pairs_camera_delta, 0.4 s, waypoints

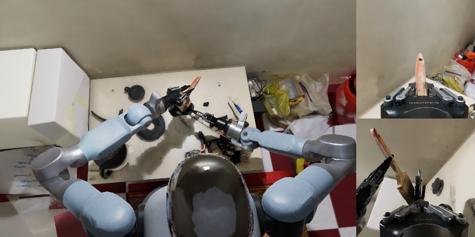R 68 -35 1240, -86 -40 31, 26 16 95, 3. L 59 -138 1186, 71 -45 54, 66 69 -29, 20. Camera 1329, -2 -33 -94

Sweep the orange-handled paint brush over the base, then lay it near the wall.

R: position x=+0 y=+0 z=+0 rotation rx=+0.1 ry=-0.1 rz=-0.1 grip=-3 | L: position x=+28 y=-29 z=+0 rotation rx=+0.2 ry=+0.1 rz=-0.2 grip=-20
